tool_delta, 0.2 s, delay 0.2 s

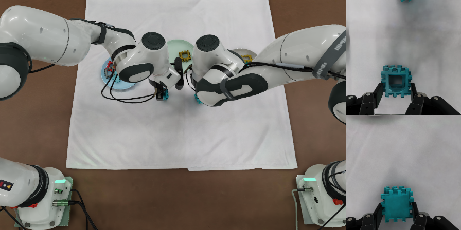R 101 991 452, 4 100 -3, 50 -5 -86, 51. L -73 985 464, -1 100 -2, 6 -2 -100, 50. Camera 1031, -2 94 34, 100 2 0

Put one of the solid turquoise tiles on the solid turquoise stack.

R498499504500500499520 L499497501503499501520
